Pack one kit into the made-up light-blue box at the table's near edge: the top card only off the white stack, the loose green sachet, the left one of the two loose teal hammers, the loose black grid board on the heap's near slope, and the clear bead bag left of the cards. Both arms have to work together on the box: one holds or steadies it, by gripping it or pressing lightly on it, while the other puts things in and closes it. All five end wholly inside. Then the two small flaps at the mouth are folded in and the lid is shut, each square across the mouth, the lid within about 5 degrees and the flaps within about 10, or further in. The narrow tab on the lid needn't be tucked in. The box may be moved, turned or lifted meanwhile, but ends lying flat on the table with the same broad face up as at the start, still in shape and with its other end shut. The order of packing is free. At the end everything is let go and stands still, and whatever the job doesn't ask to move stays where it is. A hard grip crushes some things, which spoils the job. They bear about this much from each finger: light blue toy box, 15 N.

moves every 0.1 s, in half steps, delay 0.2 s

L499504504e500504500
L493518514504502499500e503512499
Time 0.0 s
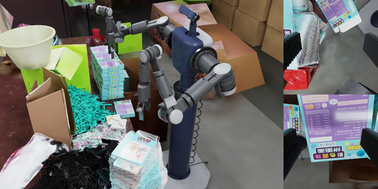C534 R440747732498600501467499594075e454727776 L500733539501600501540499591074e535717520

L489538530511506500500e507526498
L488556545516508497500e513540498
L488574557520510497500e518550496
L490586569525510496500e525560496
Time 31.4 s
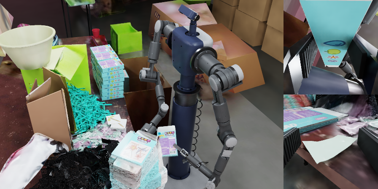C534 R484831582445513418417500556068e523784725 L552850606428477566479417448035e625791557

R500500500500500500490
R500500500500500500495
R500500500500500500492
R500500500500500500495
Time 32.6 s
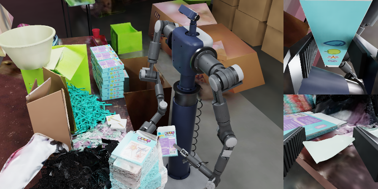C534 R484826582445513418417499556059e523785727 L552850606428477566479417448035e625791557

R501494504
hold
hold
hold
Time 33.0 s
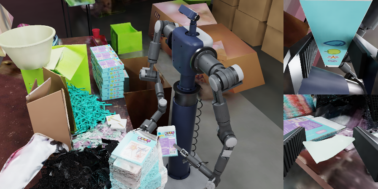C534 R484823583445513418417499556059e523786730 L552850606428477566479417448035e625791557

R499500502e497500503
R499498510499500496500e493502513
R500496519500500489500e486506527
R501492528498500487500e480508538
R505486534499498485500e474508548
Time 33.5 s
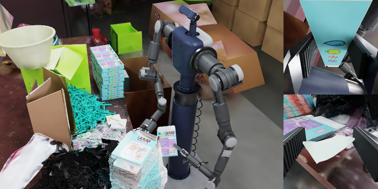C534 R485823584445515418417502556059e522786732 L552850606428477566479417448035e625791557

R512484538500494483500e472506556
R521474542496492482500e470506561
R529468544496490482500e468502565
R540462542498488482500e469500563
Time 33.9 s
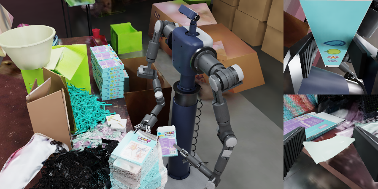C534 R488820591450521416416514553059e517788742 L552850606428477566479417448035e625791557

R546456544498486482500e471498564
R552452544497484484500e474496561
R551454542497484486500e476494555
R545458535497486490500e480494544
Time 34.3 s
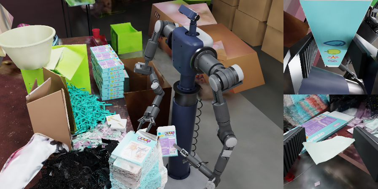C534 R498811600462526411414526544059e512788755 L552850606428477566479417448035e625791557

R535466527498490493500e487494531
R521480518498494495500e491496520
R506492506e495498507
hold
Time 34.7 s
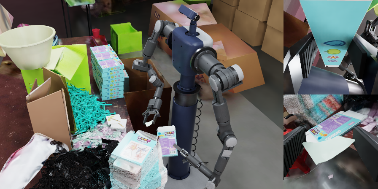C534 R507803606472526407413533535059e508787763 L552850606428477566479417448035e625791557

hold
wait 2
R505506504503500499500e498498499
R516520510508496501500e489496502
R531534515516488502500e477490505
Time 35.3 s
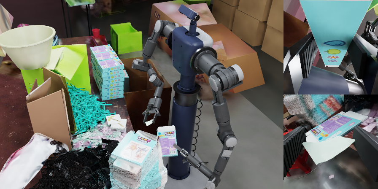C534 R507803607473526407413534535059e507786764 L552850606428477566479417448035e625791557

R544548526521482501500e468484507
R552556540525480502500e462480512
R560564551529476502500e458478510
R566564560531474503500e456476510
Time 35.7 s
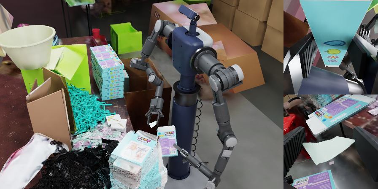C534 R516811611482538409409529530059e502784765 L552850606428477566479417448035e625791557

R560564568531472503500e458474510
R558556570527472501500e461474514
R545546565523476502500e466476511
R536532553516482502500e474482508
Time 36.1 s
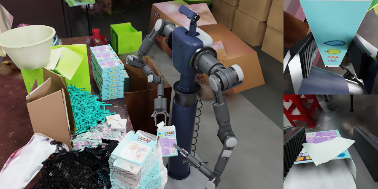C534 R530825625500558418404522516059e494779767 L552850606428477566479417448035e625791557

R518518532510490501500e485488505
R506506513504496499500e493496502
hold
hold
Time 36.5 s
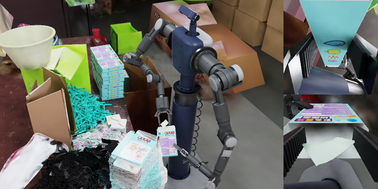C534 R537831634508566426402520507059e489776769 L552850606428477566479417448035e625791557

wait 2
R502512494499500502490
R503522491
R504526489500502500504
R505524487
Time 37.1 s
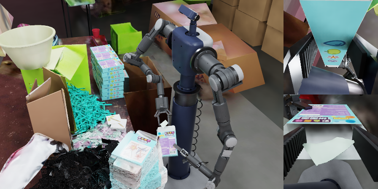C534 R536832634507566425402519508058e490776769 L552850606428477566479417448035e625791557

R506522489500502500500
R504520484
R506518479e497500473
R502516475e494498470
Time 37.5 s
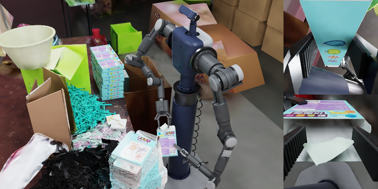C534 R536838632506566426402519509057e492778767 L552850606428477566479417448035e625791557

R502514475
R500510481
R502508488
R501508490
